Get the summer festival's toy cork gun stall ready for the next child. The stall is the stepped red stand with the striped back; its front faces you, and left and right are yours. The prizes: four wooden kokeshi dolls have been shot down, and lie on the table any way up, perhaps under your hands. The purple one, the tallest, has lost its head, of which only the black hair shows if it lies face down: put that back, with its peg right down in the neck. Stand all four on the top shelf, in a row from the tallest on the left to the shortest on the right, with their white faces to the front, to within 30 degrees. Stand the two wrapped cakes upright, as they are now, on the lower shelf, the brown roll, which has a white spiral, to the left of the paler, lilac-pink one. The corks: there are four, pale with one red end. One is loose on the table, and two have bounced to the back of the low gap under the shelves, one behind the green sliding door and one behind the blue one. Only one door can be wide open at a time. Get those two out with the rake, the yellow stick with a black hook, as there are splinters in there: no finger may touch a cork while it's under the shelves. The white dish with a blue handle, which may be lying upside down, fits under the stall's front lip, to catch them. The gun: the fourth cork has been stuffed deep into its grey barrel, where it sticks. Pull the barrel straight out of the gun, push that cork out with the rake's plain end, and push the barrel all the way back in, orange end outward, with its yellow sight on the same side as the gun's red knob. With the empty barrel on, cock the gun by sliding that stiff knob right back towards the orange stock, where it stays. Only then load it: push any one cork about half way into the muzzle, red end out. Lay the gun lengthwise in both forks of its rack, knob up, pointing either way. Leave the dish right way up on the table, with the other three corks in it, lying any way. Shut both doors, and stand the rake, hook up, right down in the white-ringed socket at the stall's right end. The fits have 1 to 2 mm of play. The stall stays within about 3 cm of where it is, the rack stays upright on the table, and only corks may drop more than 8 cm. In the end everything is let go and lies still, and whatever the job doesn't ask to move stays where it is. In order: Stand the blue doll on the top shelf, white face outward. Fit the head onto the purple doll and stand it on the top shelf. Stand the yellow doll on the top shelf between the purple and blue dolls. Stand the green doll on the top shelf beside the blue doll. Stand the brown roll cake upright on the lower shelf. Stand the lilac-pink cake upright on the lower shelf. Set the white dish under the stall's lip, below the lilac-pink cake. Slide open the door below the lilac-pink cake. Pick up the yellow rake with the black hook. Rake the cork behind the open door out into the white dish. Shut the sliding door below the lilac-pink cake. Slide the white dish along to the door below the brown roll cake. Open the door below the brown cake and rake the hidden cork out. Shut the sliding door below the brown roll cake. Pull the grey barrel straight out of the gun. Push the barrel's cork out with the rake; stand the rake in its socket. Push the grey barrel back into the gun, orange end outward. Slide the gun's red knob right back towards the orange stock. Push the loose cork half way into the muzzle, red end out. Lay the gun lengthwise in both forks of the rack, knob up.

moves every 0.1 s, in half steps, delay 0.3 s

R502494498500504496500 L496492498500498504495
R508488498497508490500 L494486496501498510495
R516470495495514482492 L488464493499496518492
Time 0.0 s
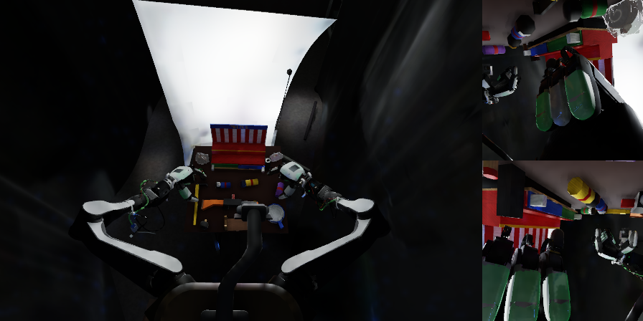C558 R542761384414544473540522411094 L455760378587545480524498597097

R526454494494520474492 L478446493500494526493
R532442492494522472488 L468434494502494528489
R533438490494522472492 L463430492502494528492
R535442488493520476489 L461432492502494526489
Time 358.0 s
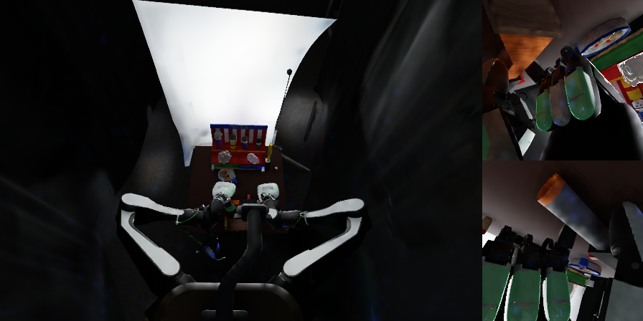C558 R527777366440580504492500400041 L493775367565576497505499600021

R504500502 L494502502
L494502502
L494502502
L494500502
L496500502
L496502502
L496500500
L496500500
L496500502
L496500502
L496500502
R500496500500500500509 L496500500
R500490500500500500509 L496500502
R494486500494500504512 L496500502
R488482499486500507511 L496500502
R478482499477500511509 L496500502
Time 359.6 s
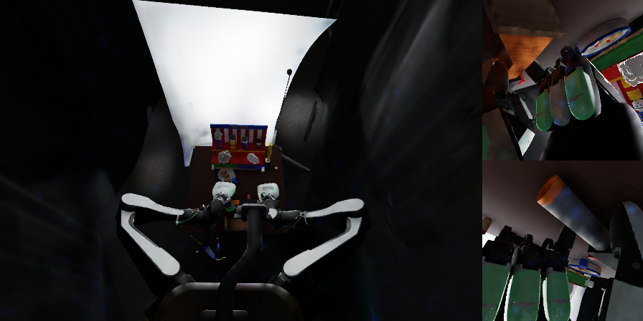C558 R527777366441580504492499400043 L493775367565576497505499600020

R470482502471500518507 L496500500
R466482506469500520506
R468482506467500520505
R462490506479500517505
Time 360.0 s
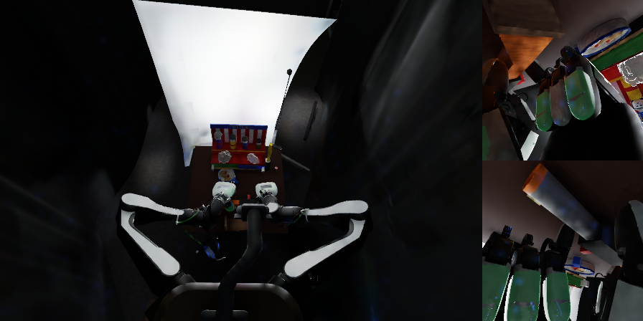C558 R523774364437577493494486401049 L493775367565576497505500600020

R456498507489500513505
R458504499494498504500
R458502499
R460500498
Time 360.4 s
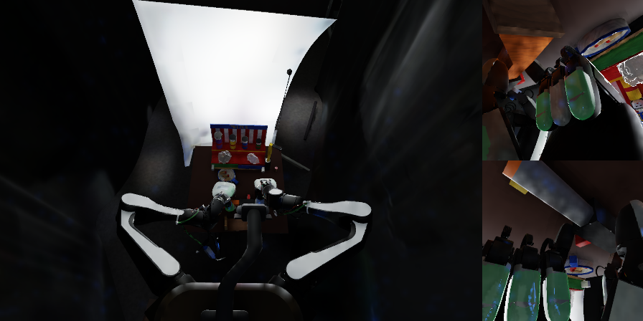C558 R520772366430569482494469405050 L493775367565576498504500600020

R464500498
R468500498
R476500497
R478500497
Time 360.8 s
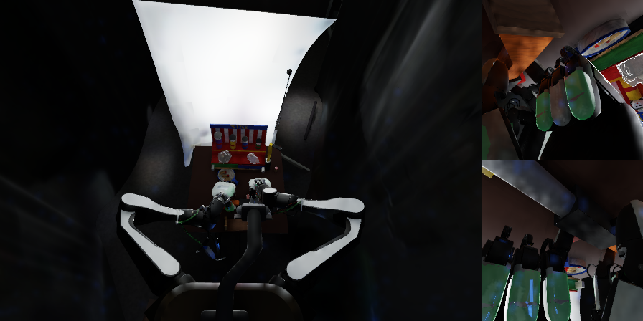C558 R514773366429568480494467406051 L493775367565576498504500600020

R478500497
R476500497
R474500498
R478500497
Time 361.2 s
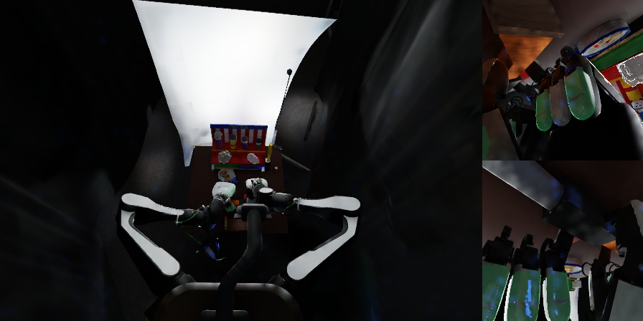C558 R511773366429568480494467406051 L493775367565576498504500600020

R484500497
R488498497
R490498497
R492500496
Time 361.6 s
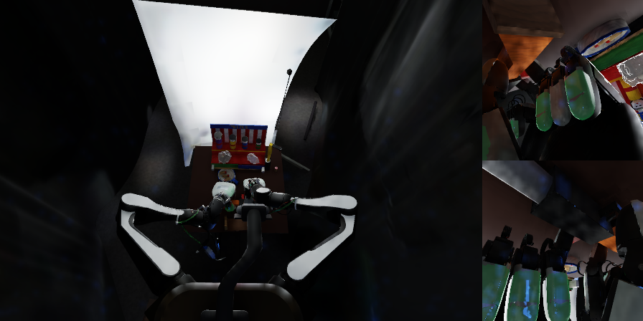C558 R508773366429568480495467406051 L493775367565576498504500600020

R492500496
R492500496
R492498498
R494500498
R492500498
R492500496
R492500496
R492498496
R494498498
R494500498
R494500498
R494500496
R494500496
R492498498
R494498498
R494500498
R494500498
R494500498
R494500498
R494498498
R494498496
R494500498
R494500498
R488500499
R482500499
R484498497
R486498497
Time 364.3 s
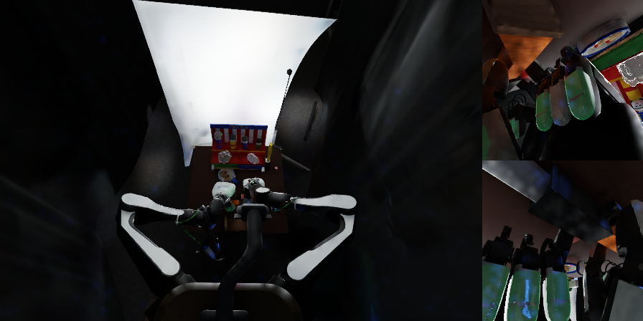C558 R508773366429568480494467406051 L493775367565576498504500600020

R488498497
R488498497
R488498497
R490498497
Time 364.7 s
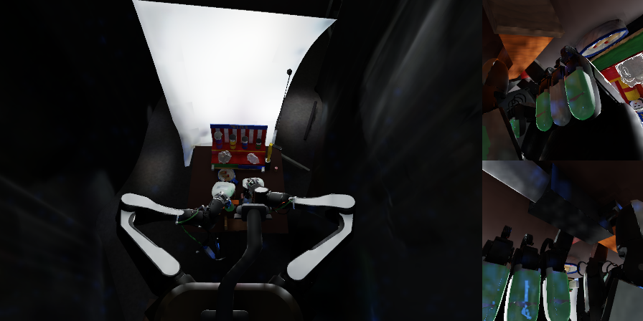C558 R507773367430568481494467406051 L493775367564576498504499600020

R490498497
R490498497
R490498497
R490498497
R490498497
R490498497
R490498497
R492498496
R492498496
R492498496
R492498496
R492498496
R492498496
R492498496
R494498496
R494498496
R506492498
R516486497
R524458499
R530434500500502502500
R559424516507512510500
R598430538515522511500
R631436554519530511496
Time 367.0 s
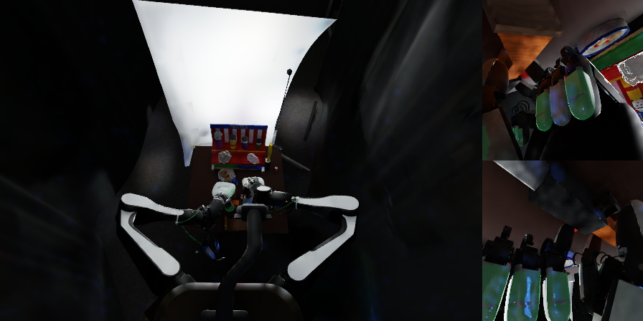C558 R506767365428566477499466406051 L493775367564577497505499600020

R644440557519532511500
R644444557521530513500
R640446558521528515500
R631458554519524511494
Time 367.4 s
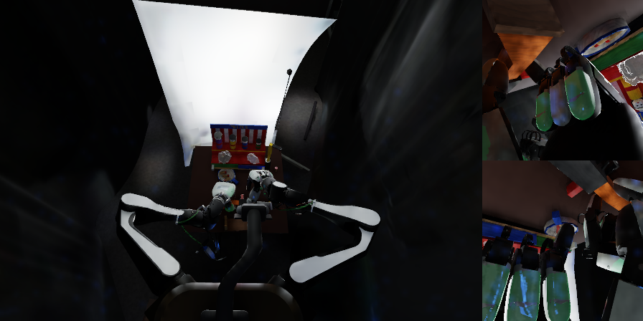C558 R511754368419557483501472404052 L493775367564577497505499600020

R622470555516522505494
R613478551514518503500
R604490556512510501494
R598500560512504499495
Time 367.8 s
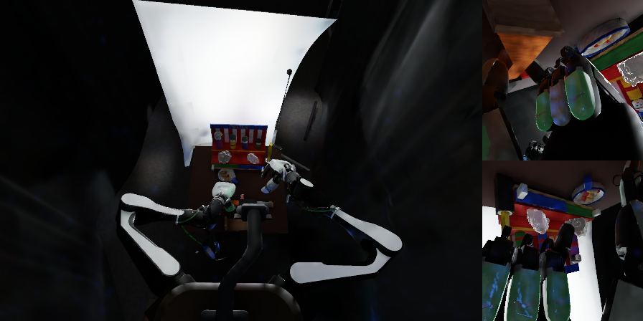C558 R527742377411545497496485401051 L493775367564577497505499600020

R596506562510504497500
R582524565508498494495
R566540568506490492495
R554550567505486488500
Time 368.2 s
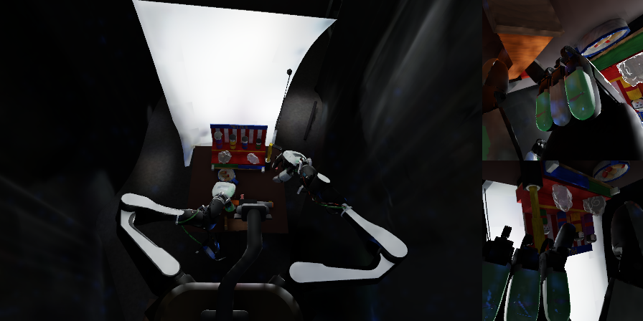C558 R541737388407537502496496400045 L493775367564577498505499600020

R538558562503486490495
R522566559502488492495
R513572553498488492500
R516552535497494490500
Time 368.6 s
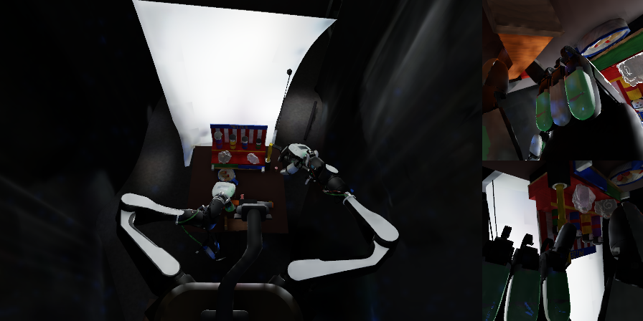C558 R548742399408539493508501400041 L493775367564577498505499600020

R516548529499496488500
R514546525500496492500
R522548529499498490500
R524544525499500488500
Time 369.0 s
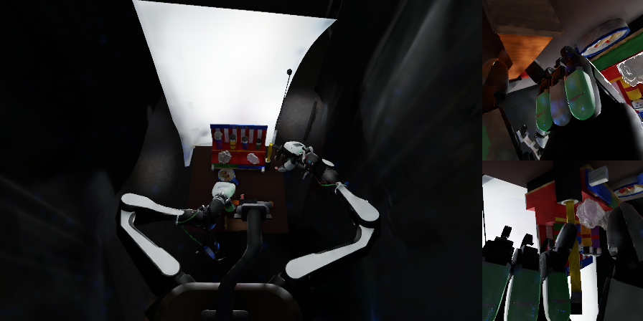C558 R545751406409538482520501402039 L493775367564577498504499600020

R521536521499502490500
R525530519499504490500
R531522514499506490500
R533520514499506490495
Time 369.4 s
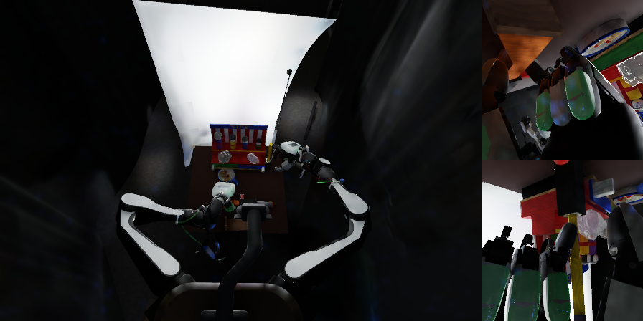C558 R543757409411539477525502403039 L493775367564577498504499600020

R533520516499506490495
R533522516499506490500
R531524516499506490500
R531526514499506490500
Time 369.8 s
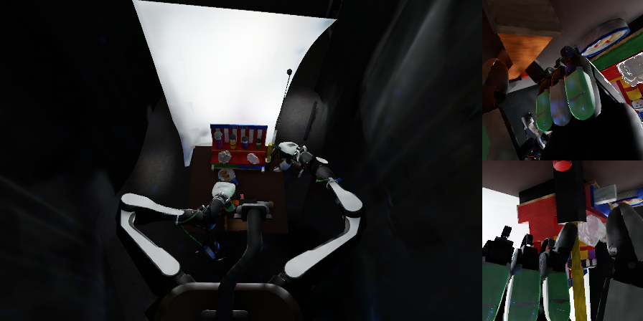C558 R542759411411539475527501404037 L493775367564577498504499600020

R531524512499506488500
R533524508499506486500
R535524508499508486500
R535522508499508486500
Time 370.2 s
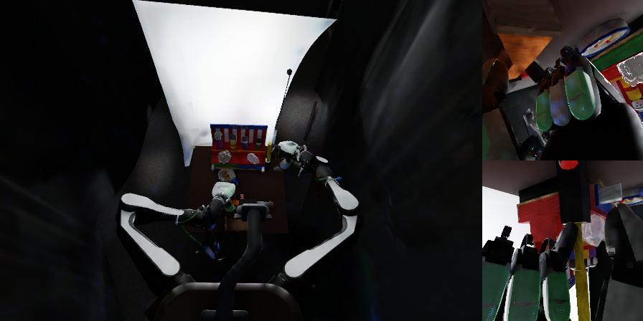C558 R542760412411537474529503404035 L493775367564577498504499600020

R535522508499508486500
R535524508499508486500
R535522508499508486500
R534522506499508486500
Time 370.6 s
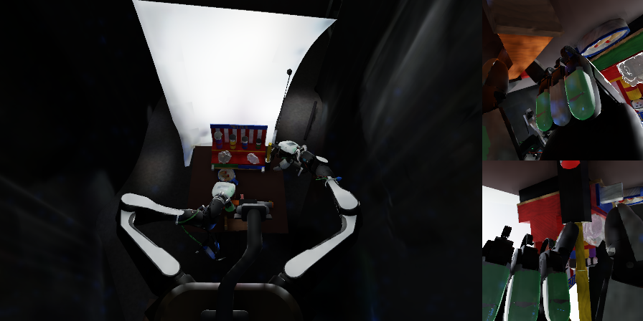C558 R542760412411536474529503404034 L493775367564577498504499600020

R534524506499508484500
R532516506499508486500
R532510506499508486500
R532500506499508486500
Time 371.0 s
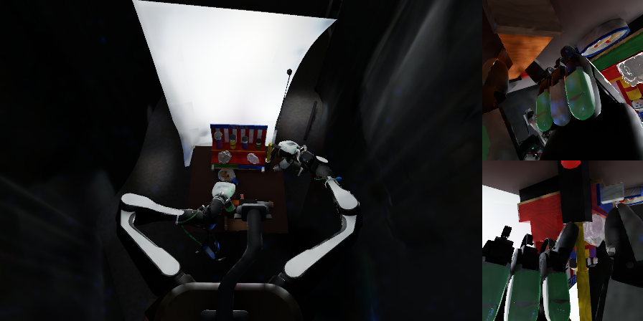C558 R542760413411537474529503404034 L493775367564577498504499600020

R532490506499506488500
R541496508499506490500
R551508509501508490500
R549522511501510490500
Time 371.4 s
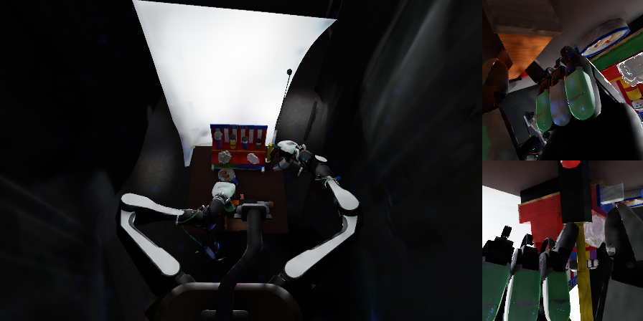C558 R542760412412539474529501404034 L493775367564577498504499600020

R543528509502510492500
R537530508499510490500
R535524508497508490500
R535528508499508488500
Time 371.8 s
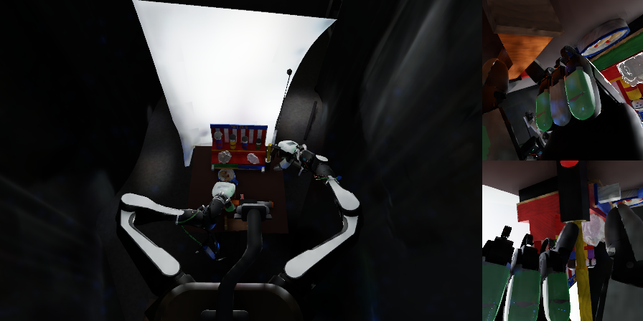C558 R542759412412539473530502405034 L493775367564577498504499600020

R533534508499508486500
R534538506499508486500
R534544506499508484500
R534544504497508482500
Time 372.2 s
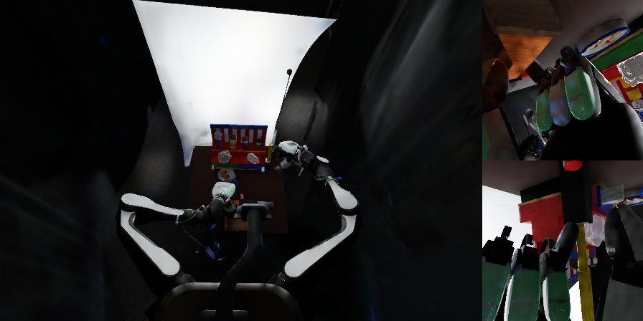C558 R543760413411536474529504404034 L493775367564577498504499600020

R534544504495508480500
R534542504495506480500
R534542504497506480500
R534544502497506478500
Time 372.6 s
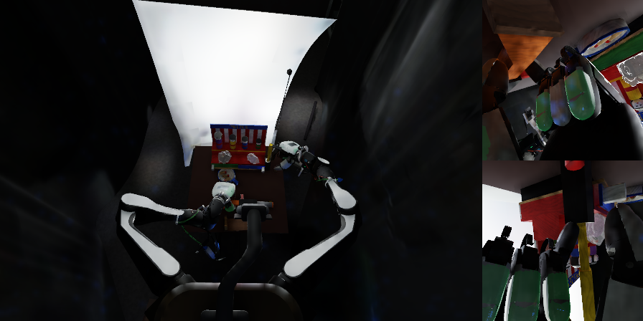C558 R543760413409534475528505404034 L493775367564577498504499600020

R534542502497508478500
R534542502497508478500
R534542502497508478500
R534542502495506480500
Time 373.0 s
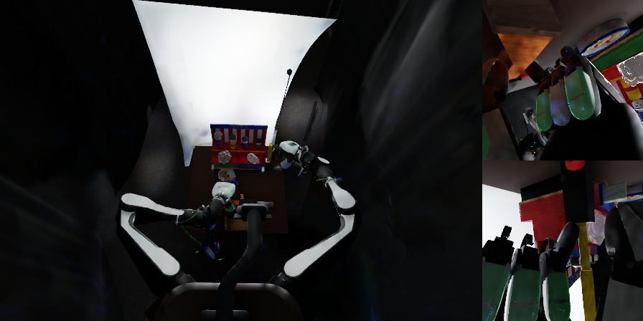C558 R543760413409534475529505404034 L493775367564577498504499600020

R534542502495506480500
R534542502497506478500
R534542502497506478500
R534542502497506478500
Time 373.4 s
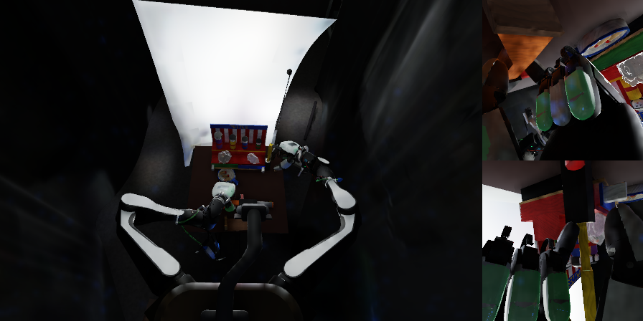C558 R543760413409534475528505404034 L493775367564577498504499600020

R534538502497506478500
R534532502497506478500
R534520500497508478500
R534506500497508480500
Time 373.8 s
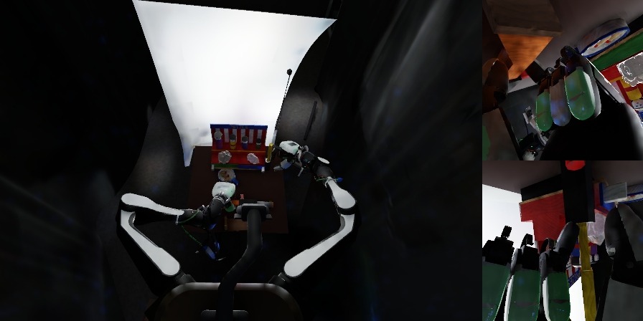C558 R543760413409534475528505404034 L493775367564577498504499600020

R542502501497506480500
R550500503499506480500
R563502510501510478500
R569504514501512478500
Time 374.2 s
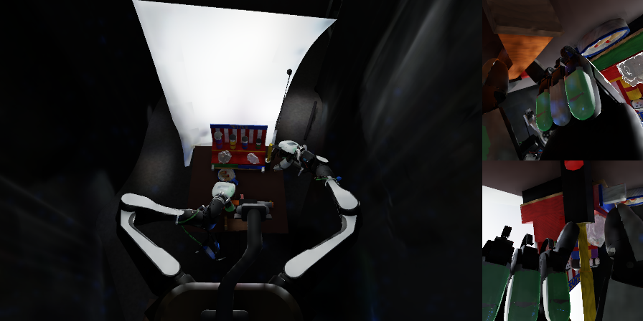C558 R542760413411538475528502404033 L493775367564577498504499600020

R561510512501512482500
R553512513503512488500
R545518511502510492500
R543524509499510490500
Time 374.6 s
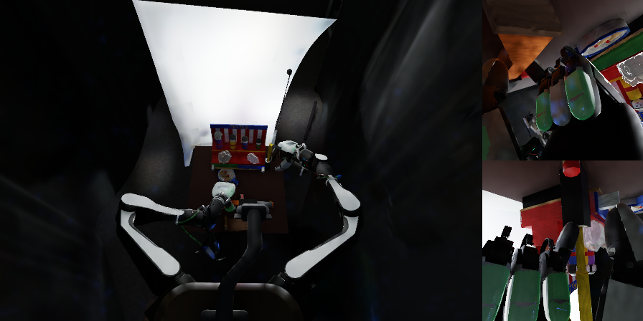C558 R544760412414544472530498405033 L493775367564577498504499600020

R545526509501510490500
R541524510501510490500
R537524508499510490500
R539522508499508490500
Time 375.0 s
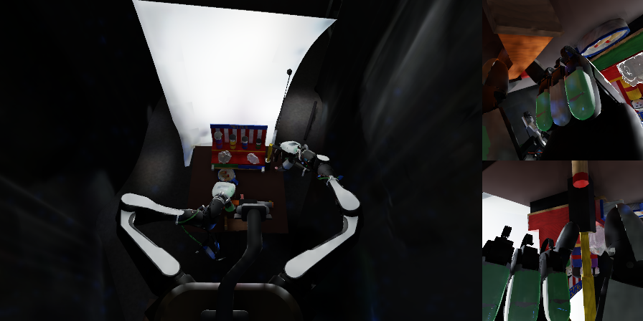C558 R547762412414545474529499404033 L493775367564577498504499600020

R539522508500508492500
R541516510501510490500
R541512510501510490500
R539508510501508490500
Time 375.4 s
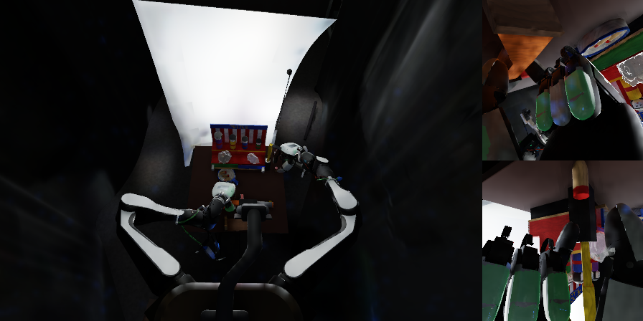C558 R547765412414545474528499404033 L493775367564577498504499600020

R541508508499508490500
R539506508499508490500
R541506510501510490500
R541506510501510490500
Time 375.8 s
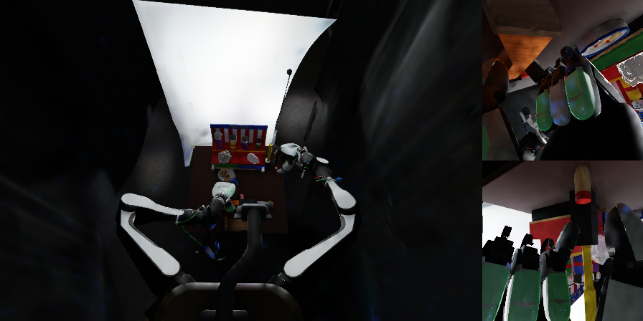C558 R547766412414544474528499404033 L493775367564577498504499600020

R541506510501510490500
R541506510501508490500
R541506508499508490500
R543506507499510490500
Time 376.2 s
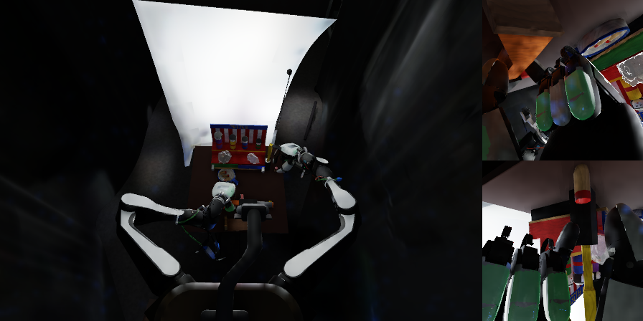C558 R547766412414544474528499404033 L493775367564577498504499600020

R543506509501510490500
R541506510501508490500
R541506510501508490500
R541506510501510490500
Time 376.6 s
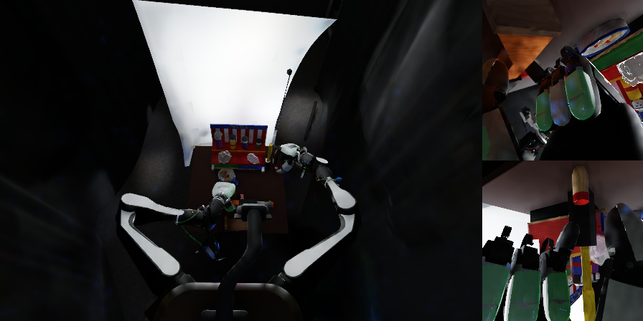C558 R546766412414544474528499404033 L493775367564577498504499600020

R541506510499510490500
R543506507499510490500
R543506509501508488500
R543506509501508490500
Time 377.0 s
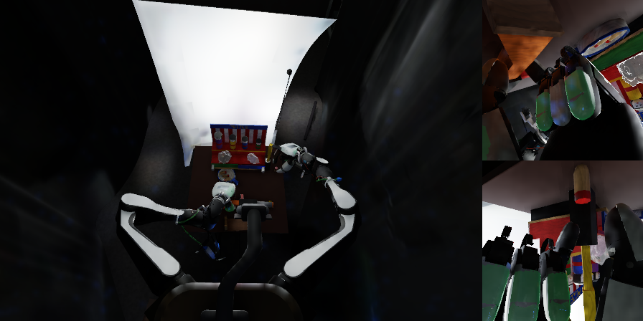C558 R547766412414545474528500404033 L493775367564577498504499600020

R543506509501510490500
R543506509501510490500
R541506510499510490500
R541506508499508490500
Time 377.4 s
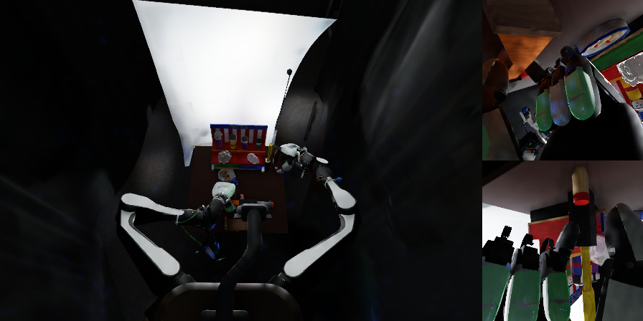C558 R547766412414544474529499404033 L493775367564577498504499600020

R543506509501508490500
R541506510501510490500
R541506510501510490500
R541506510501508490500
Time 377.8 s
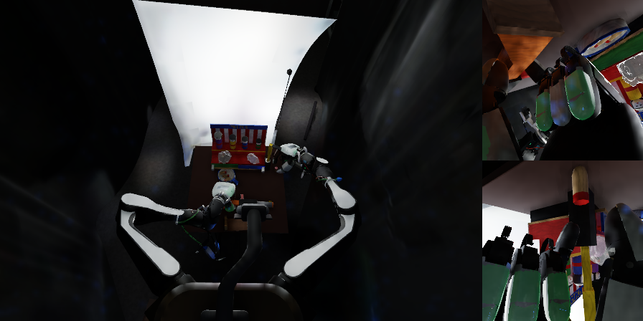C558 R547766412414544474528499404033 L493775367564577498504499600020

R541506508499508490500
R543506509499510490500
R541506510501510488500
R541506510501510490500
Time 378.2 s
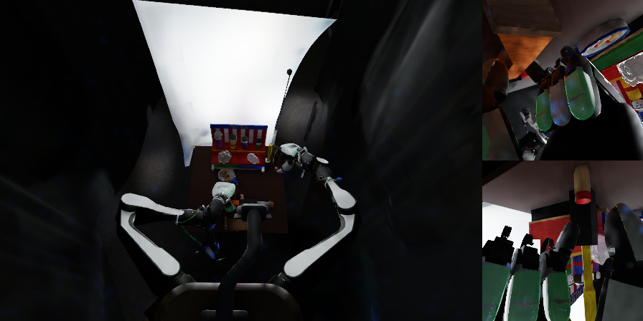C558 R547766412414544474528499404033 L493775367564577498504499600020

R541506510501508490500
R541506510501508490500
R541506510501508490500
R543506509499510490500
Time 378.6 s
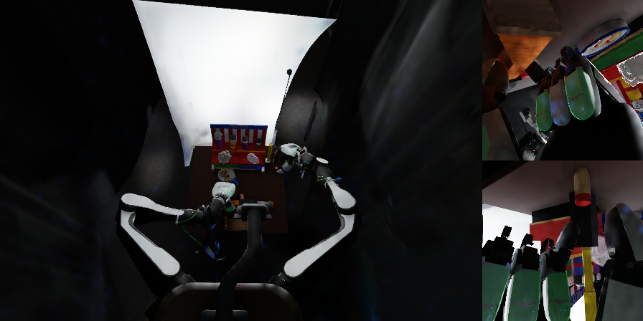C558 R547767412414545475528499404033 L493775367564577498504499600020

R541506510499510490500
R541506510501508490500
R541506510501508490500
R541506510501510490500
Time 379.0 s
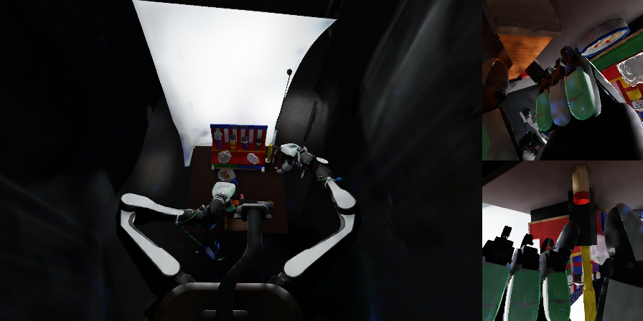C558 R547766412414544474528499404033 L493775367564577498504499600020

R541506510501510490500
R541504508499510490500
R541506508499508490500
R541506510501508490500
